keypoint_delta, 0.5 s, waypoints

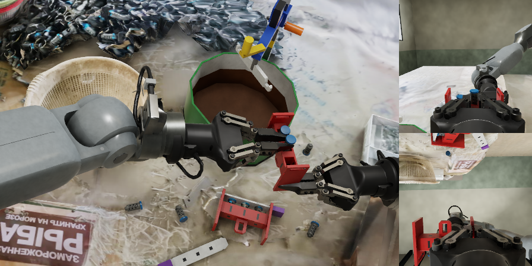R 229 649 360, -99 0 -13, 13 0 -99, 5. L 224 599 407, 99 10 13, 13 0 -99, 14. Camera 851, 12 82 56, 99 -14 0

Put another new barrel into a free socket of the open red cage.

R500500500501500495499500505 L500506500498500515501500488
